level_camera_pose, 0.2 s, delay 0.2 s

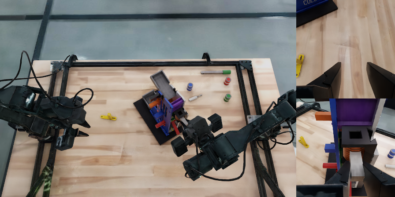R 120 808 286, -46 50 74, 85 -1 53, 13. L -228 817 263, 57 81 -13, -2 -14 -99, 30. Camera 1041, -1 90 43, 100 1 0
R530702322454550574585499553013 L443704316557581487498486401030

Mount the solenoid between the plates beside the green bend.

R530704322454550574585499553000
